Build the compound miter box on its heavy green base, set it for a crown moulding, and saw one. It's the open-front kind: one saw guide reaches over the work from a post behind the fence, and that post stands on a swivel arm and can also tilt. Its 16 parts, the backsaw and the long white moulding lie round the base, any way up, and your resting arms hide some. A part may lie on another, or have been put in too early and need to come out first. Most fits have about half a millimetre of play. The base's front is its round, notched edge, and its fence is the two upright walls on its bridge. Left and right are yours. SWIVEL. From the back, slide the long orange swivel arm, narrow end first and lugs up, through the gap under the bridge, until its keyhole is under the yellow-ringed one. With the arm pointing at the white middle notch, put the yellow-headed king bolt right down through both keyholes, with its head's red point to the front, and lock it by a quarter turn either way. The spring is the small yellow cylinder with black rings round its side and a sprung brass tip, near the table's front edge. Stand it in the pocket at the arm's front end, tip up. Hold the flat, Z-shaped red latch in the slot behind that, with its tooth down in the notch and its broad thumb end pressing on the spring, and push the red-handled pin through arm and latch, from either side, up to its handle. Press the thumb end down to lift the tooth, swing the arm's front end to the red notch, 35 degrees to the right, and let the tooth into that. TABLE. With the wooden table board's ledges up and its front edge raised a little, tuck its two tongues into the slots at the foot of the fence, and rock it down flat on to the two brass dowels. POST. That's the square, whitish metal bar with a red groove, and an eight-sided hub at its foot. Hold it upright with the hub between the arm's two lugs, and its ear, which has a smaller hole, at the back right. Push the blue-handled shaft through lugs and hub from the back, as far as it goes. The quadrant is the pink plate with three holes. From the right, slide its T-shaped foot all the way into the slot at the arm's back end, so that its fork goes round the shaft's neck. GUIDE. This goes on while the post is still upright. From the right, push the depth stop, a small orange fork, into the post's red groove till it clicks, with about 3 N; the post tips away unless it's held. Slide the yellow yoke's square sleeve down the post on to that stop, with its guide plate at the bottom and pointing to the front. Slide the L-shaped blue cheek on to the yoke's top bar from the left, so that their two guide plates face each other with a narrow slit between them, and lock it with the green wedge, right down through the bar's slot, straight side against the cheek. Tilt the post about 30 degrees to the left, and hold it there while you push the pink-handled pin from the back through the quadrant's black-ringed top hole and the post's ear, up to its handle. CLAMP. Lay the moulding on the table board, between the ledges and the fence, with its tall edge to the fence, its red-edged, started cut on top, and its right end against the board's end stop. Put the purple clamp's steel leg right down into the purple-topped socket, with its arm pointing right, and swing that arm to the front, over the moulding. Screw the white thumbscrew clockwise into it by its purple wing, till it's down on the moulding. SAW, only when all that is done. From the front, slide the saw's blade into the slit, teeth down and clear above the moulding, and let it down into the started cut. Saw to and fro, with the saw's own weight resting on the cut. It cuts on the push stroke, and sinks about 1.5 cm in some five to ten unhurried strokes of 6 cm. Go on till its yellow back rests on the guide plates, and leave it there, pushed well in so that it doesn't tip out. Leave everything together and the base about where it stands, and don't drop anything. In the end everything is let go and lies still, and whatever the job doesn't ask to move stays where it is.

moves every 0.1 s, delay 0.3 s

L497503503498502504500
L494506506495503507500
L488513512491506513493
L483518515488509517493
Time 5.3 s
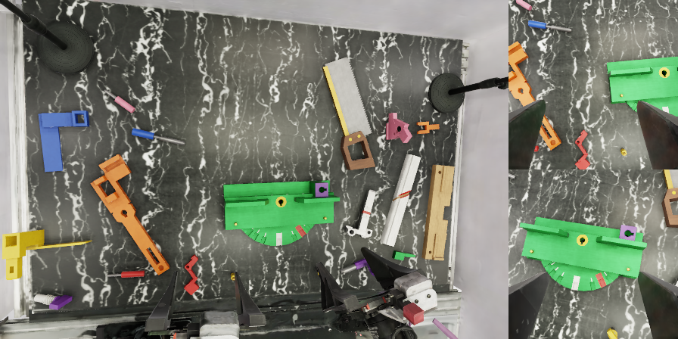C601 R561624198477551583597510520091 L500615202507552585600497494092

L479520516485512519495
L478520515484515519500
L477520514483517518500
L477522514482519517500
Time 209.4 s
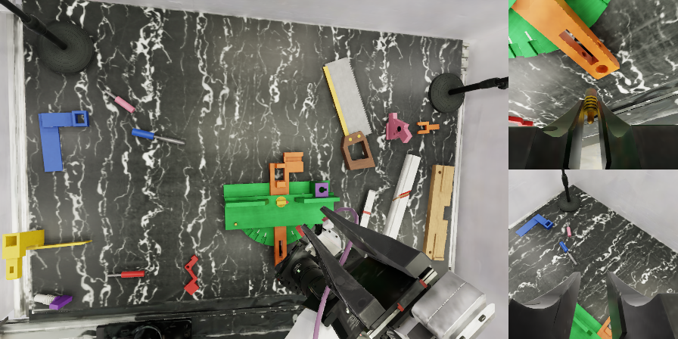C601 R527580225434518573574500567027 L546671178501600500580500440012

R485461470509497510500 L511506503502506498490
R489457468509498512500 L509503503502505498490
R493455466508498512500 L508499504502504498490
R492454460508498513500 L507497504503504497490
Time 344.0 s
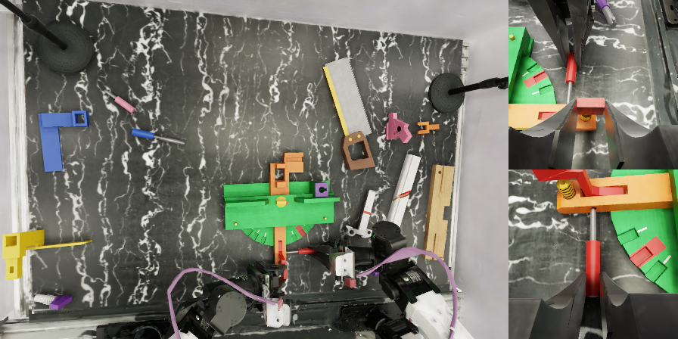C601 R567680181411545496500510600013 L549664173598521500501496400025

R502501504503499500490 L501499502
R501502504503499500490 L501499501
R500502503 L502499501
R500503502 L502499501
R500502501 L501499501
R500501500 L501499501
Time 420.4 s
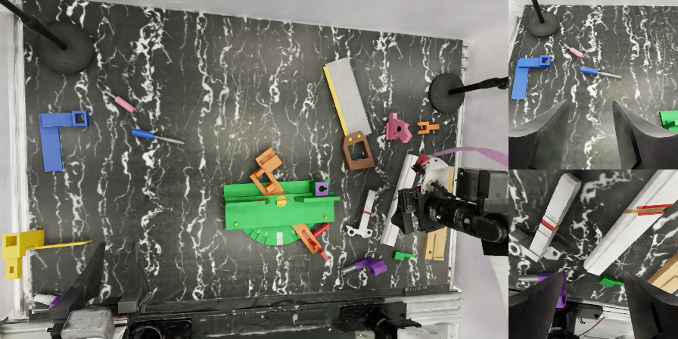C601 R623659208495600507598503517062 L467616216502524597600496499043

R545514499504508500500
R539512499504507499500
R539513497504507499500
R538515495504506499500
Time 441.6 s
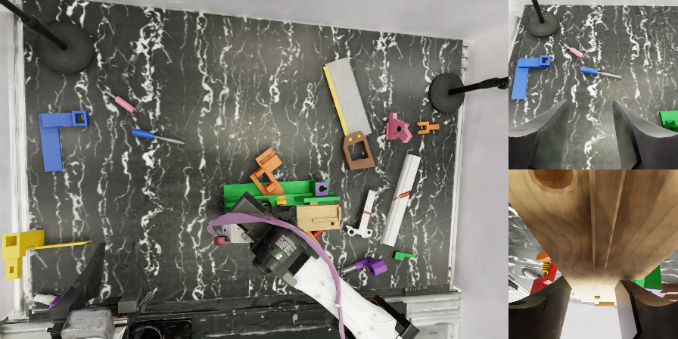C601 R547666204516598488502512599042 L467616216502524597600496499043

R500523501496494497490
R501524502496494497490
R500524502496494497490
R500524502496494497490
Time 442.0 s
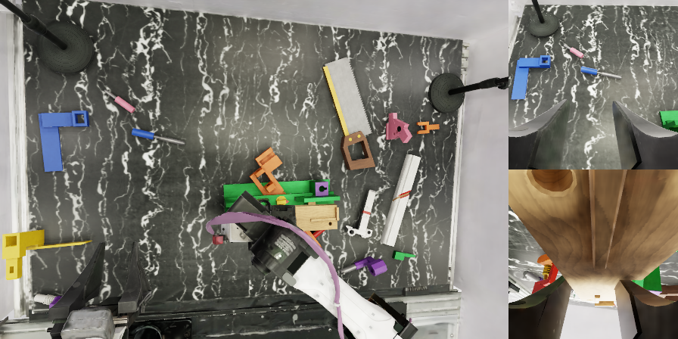C601 R546666204515598488502512599042 L467616216502524597600496499043

R500524502496494497490
R500524502496494497490
R500524502496494497490
R500524502496494497490
R500524502496494497490
R500524502496494497490
R500524502496494497490
R500524502496494497490
R500524502496494497490
R500524502496494497490
R500524502496494497490
R500524502496494497490
R500524502496494497490
R500500500500500500490
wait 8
R500502497
R500501494
R500502493
R500501493
R500501494
R500501494
R500501494
R500501494
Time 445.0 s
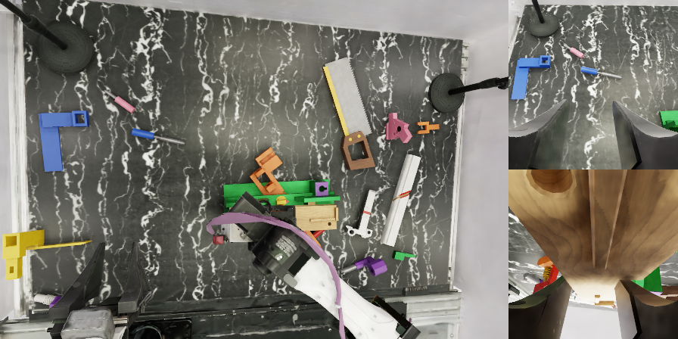C601 R546666204514598489503511599042 L467616216502524597600496499043

R500501494
R500501494
R500501494
R500500494
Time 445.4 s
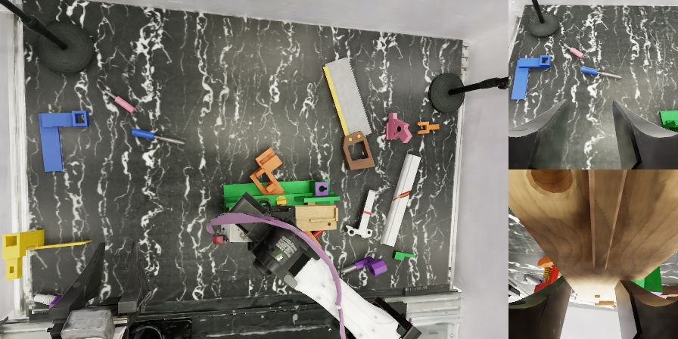C601 R546666204514598490503510599042 L467616216502524597600496499043

R500500494
R500500494
R500500495
R501500495
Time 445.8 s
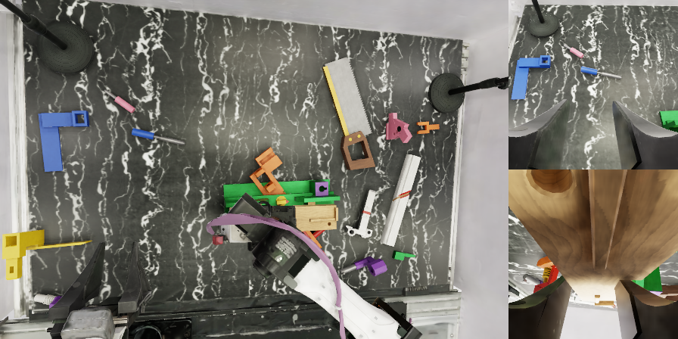C601 R546666204514598490503509600042 L467616216502524597600496499043

R501500496
R502500496
R502500497
R502500497
R502500497
R502500497
R502500497
R502500497
R502500497
R502500497
R502500497
R502500497
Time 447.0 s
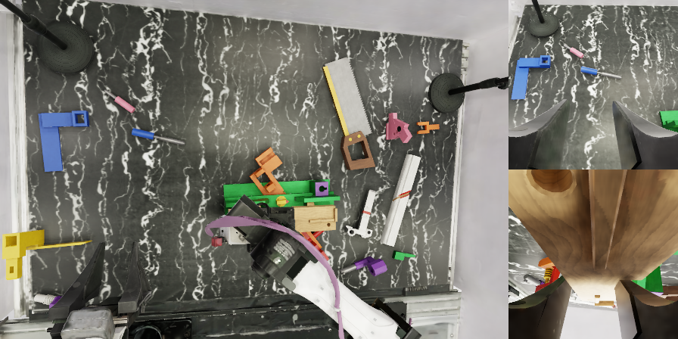C601 R546667203514598490502510600042 L467616216502524597600496499043

R502500498
R502500498
R502500498
R502500498
R502500499
R502500499
R502500499
R502499496
R502498494
R503498494
R502494499501499500490
R500490505503500502490
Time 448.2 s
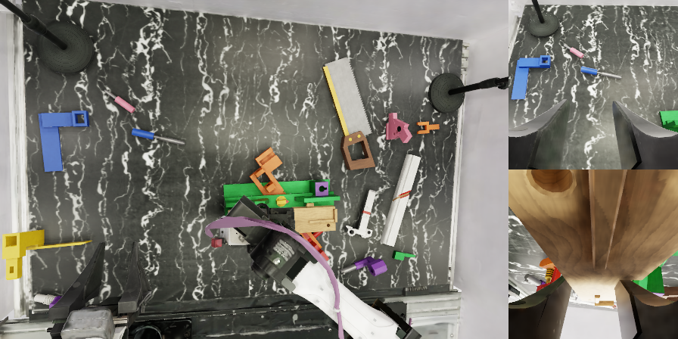C601 R546668201514598487502513599042 L467616216502524597600496499043

R500490507503500503490
R500489507503500503490
R500489507503499503490
R499489508503499504490
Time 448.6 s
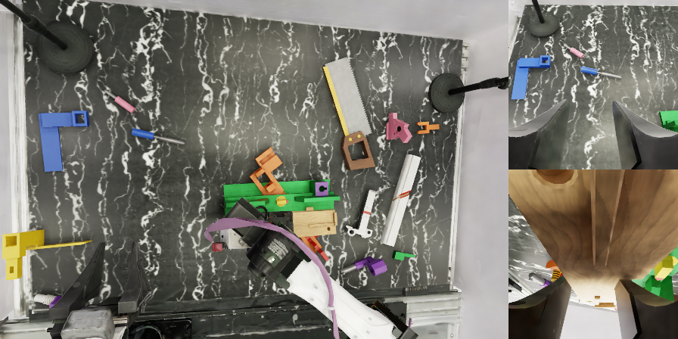C601 R546669199516597484500516599042 L467616216502524597600496499043

R499489509503499504490
R499489509503499504490
R499489510503499505490
R499489511503500505490
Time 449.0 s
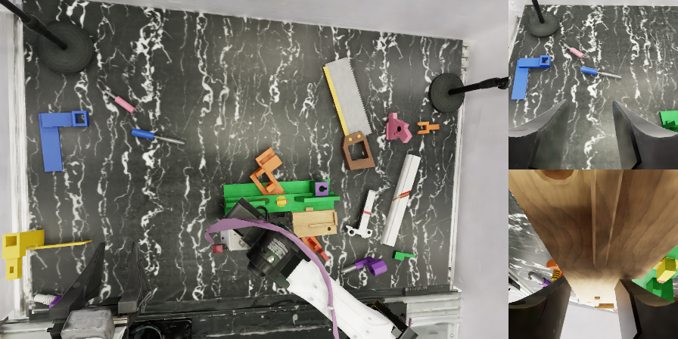C601 R547669199517597483497518598042 L467616216502524597600496499043

R498489511504501504490
R497489511505501504490
R497489511505501504490
R497489511505501504490
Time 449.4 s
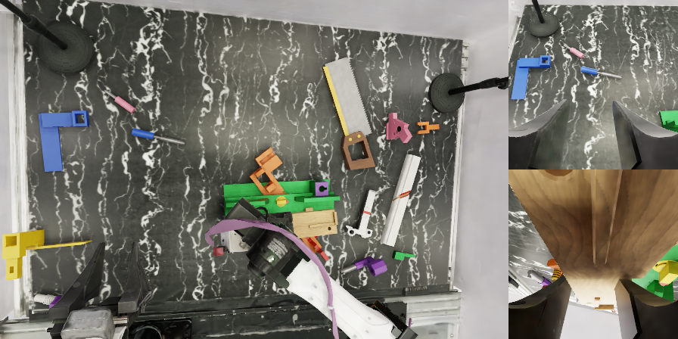C601 R547669198517597481495520598042 L467616216502524597600496499043

R497489511505501504490
R498490510505501504490
R499491508505501502490
R501493505504501501490
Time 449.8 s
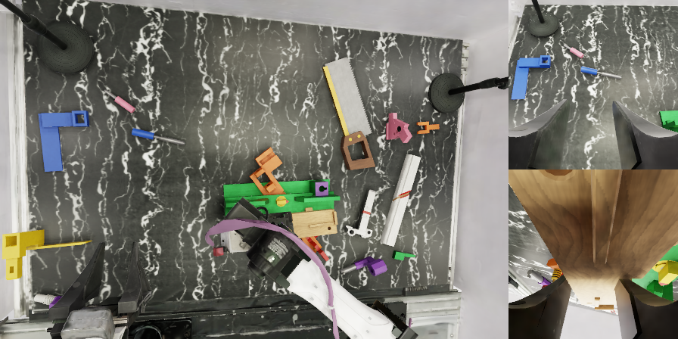C601 R546669199515597481495520598042 L467616216502524597600496499043

R500493504504500501490
R500494503503500500490
R501496502
hold
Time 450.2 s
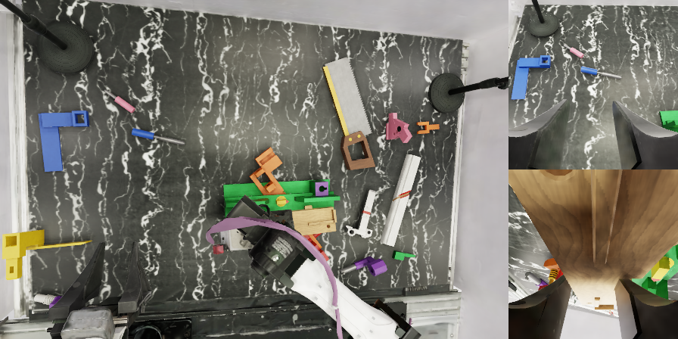C601 R546668200512598483495518598042 L467616216502524597600496499043

R502502501
R501502500
R501502500
hold
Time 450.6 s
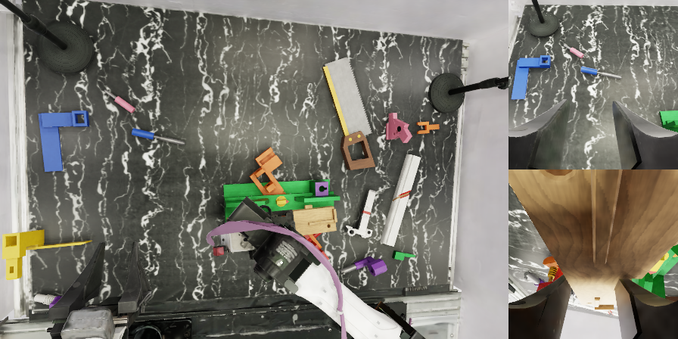C601 R546666201512598484495516599042 L467616216502524597600496499043

R501502499
R501503498
R501503498
R502503497
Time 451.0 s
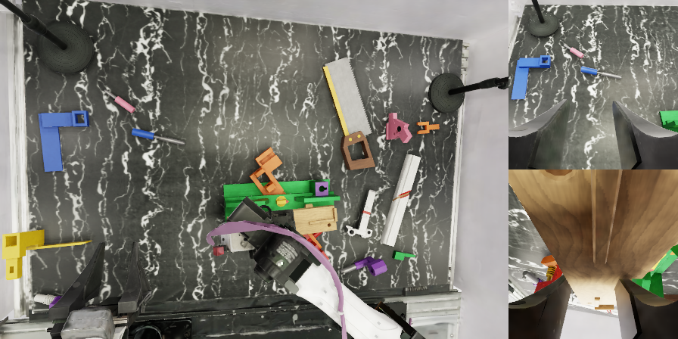C601 R546666201512598485495515599042 L467616216502524597600496499043

R502503498
R502504498499500500490
R502504498
R502505498499501502490
R500504499499501503490
R498502501500501505490
R495498505502501507490
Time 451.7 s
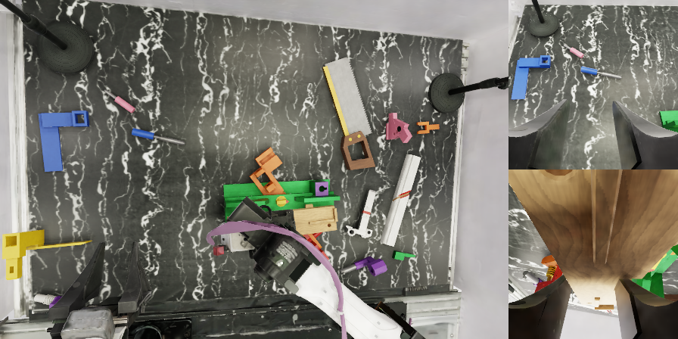C601 R546667201513598484495516599042 L467616216502524597600496499043

R495497505502501508490
R495495504502501509490
R494495504502500510490
R493496504502500510490
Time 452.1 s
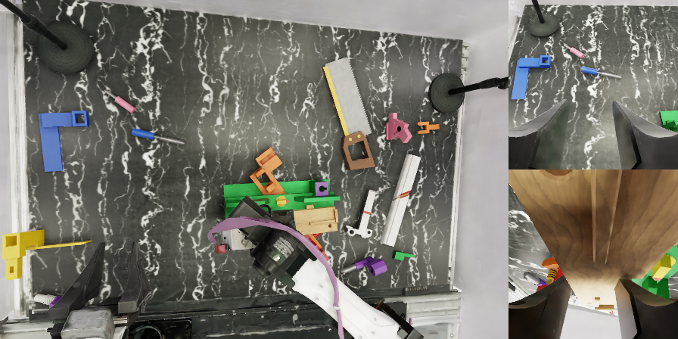C601 R547669200514598483496518598042 L467616216502524597600496499043

R492499504502500509490
R491501504501500508490
R491504504501500508490
R491506504501500508490
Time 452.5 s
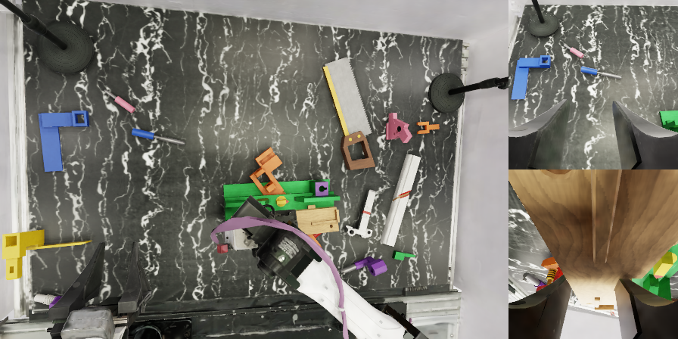C601 R548669200512598484496516599042 L467616216502524597600496499043

R491508505501500508490
R491508505501500508490
R490507506501500508490
R490508506501500508490
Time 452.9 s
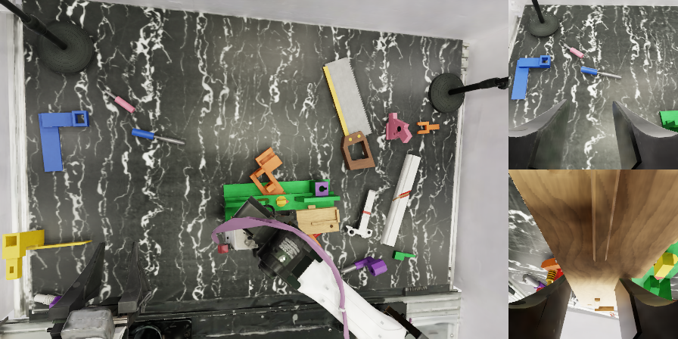C601 R548670200512598484496516599042 L467616216502524597600496499043

R490509506501500508490
R490511506501500508490
R490510506501500508490
R490508506501500508490
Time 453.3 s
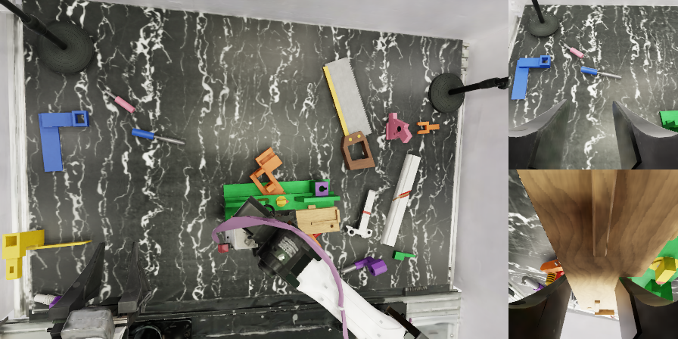C601 R548671200512598484496517599042 L467616216502524597600496499043

R490506507501500508490
R490506507501500508490
R490506506501499508490
R491505505501499506490
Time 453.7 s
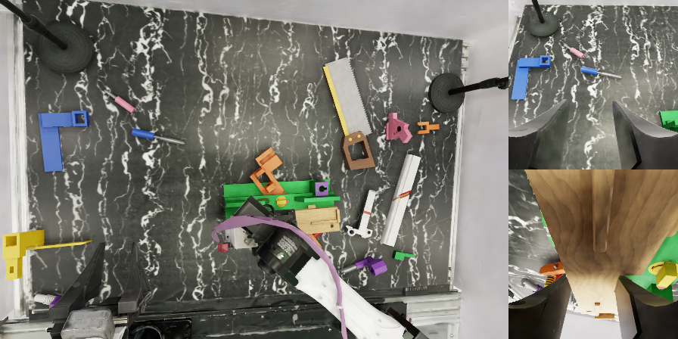C601 R549672200512598484496516599042 L467616216502524597600496499043

R491505505501499505490
R492505504501499504490
R492505504501498503490
R492505504501498503490
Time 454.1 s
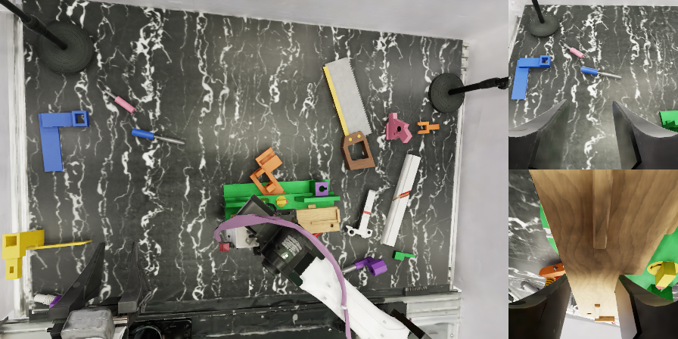C601 R548672200509598484497517599042 L467616216502524597600496499043

R492505504501499503490
R492505504501499503490
R493504503
R493504503
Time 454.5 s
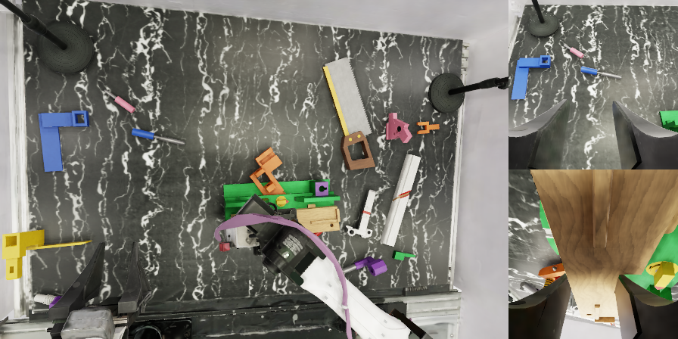C601 R548672200508598484497517599042 L467616216502524597600496499043

R493505503
R493504503
R494504502
R494504502
R494504502
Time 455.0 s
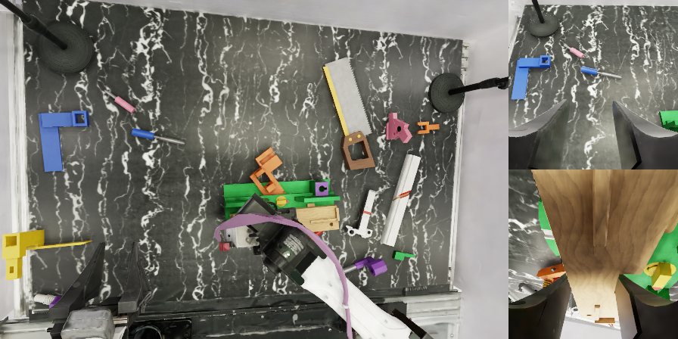C601 R548672201507598484496516599042 L467616216502524597600496499043

R494504502
R494504502
R494504502
R495504502
R494504502
R494504502
R495504502
R494502502
R494500503501500501490
R494500504501501500490
R494500505
R496500503
R500499500500502498490
R503499498499502497490
R503499498499502497490
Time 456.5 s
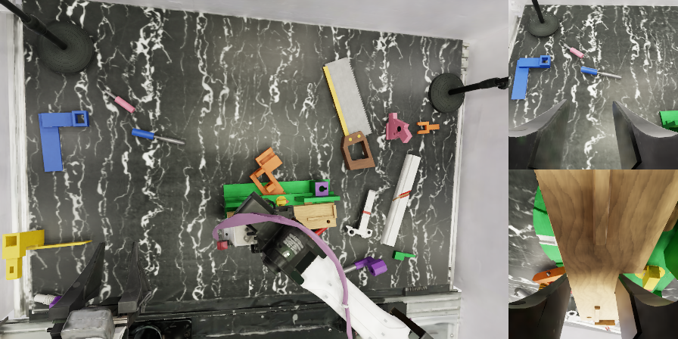C601 R546672203504599486495514599042 L467616216502524597600496499043

R503499498499502497490
R503499498499502497490
R503499498499502497490
R503499498500502497490
R503499497500501497490
R504499497500501497490
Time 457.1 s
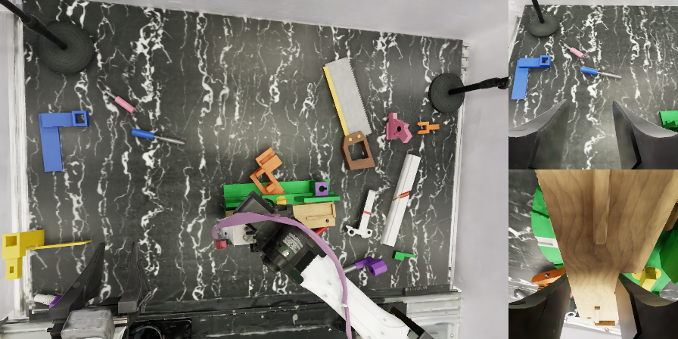C601 R545672203504599486496515599042 L467616216502524597600496499043

R504499498500501497490
R503499499
R503499499
R503499498
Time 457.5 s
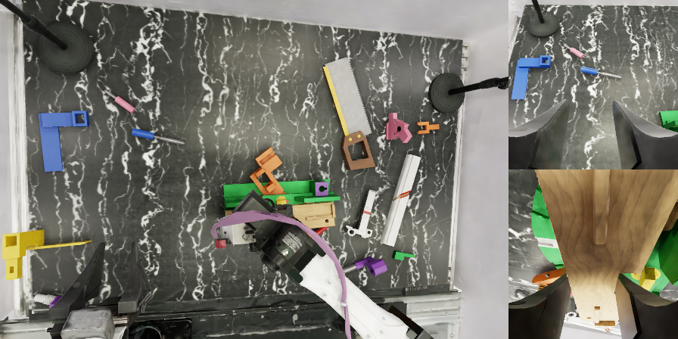C601 R545672203504599486496515599042 L467616216502524597600496499043

R504499499
R504499499
R502500500500500499490
R499502500499500500490
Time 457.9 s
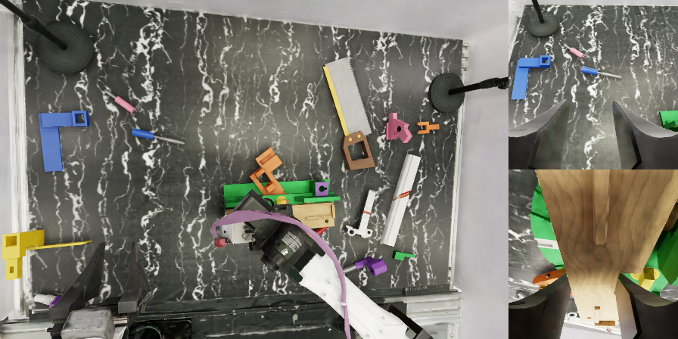C601 R545672203504599486497514599042 L467616216502524597600496499043

hold
hold
R500501500500499500514
R500501500500499500510
R500501500500499500510
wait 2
